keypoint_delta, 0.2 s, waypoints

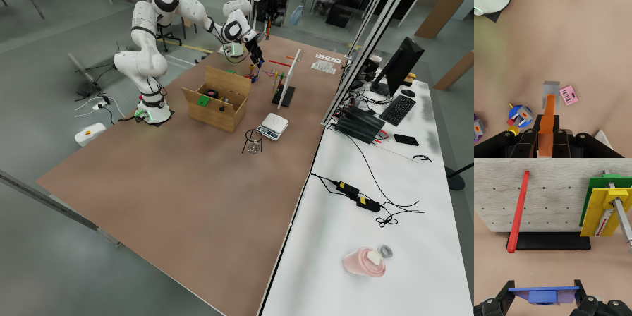R 217 671 1321, 59 77 -22, -34 -1 -94, 75. L 276 533 1635, 2 100 -10, 99 -1 12, 15. Camera 868, 5 81 59, 100 -7 0

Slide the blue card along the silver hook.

R533491533487498456512498533 L500500500485500498515500502
